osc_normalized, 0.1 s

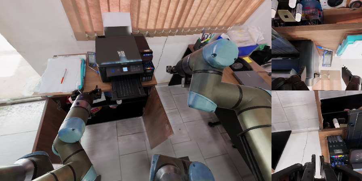R 467 -291 565, 57 -6 -82, 11 99 0, 10. L 484 165 454, 90 -1 -43, 1 100 0, 73. Camera 89 -4 988, 54 -14 -83, -14 -99 7

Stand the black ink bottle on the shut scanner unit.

[0.000, 0.000, 0.000, 0.000, 0.000, 0.000, 0.78, -0.005, 0.003, -0.177, -0.001, -0.002, 0.006, -0.67]
